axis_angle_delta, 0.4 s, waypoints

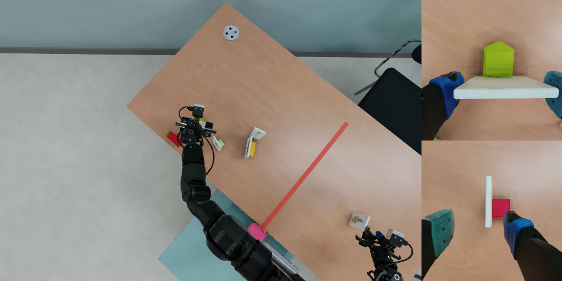R 339 -288 173, 62 22 -76, 26 -96 -6, 36. L 248 491 79, 45 23 -86, 47 -88 1, 60. Camera 66 272 1277, 13 11 -99, 65 -76 0

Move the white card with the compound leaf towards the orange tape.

right position: 0.0 0.0 0.0; rotation: 0.14 -0.61 0.78 0.1; gripper: 3.6
left position: 0.2 -1.3 3.8; rotation: 0.50 -0.85 0.19 0.4; gripper: 1.9
